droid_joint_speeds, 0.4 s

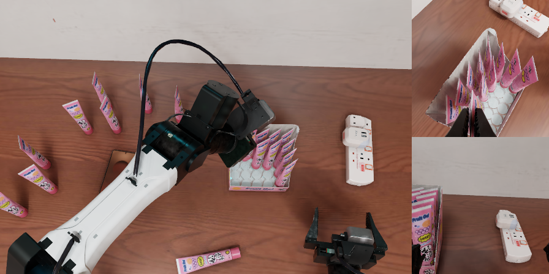R joints 4 1 1 -4 10 -7, 242 -267 196, 99 -12 -6, -11 -98 15, 96. L joints -36 106 96 -36 14 16, 398 -76 243, 42 -58 -70, -83 -55 -4, 4. Camera 75 -4 878, 44 2 -90, 4 -100 0

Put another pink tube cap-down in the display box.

[0.00, 0.00, 0.00, 0.00, 0.00, 0.00, 0.00, 0.00, 0.00, 0.00, 0.00, -0.01, 0.00, 1.00]
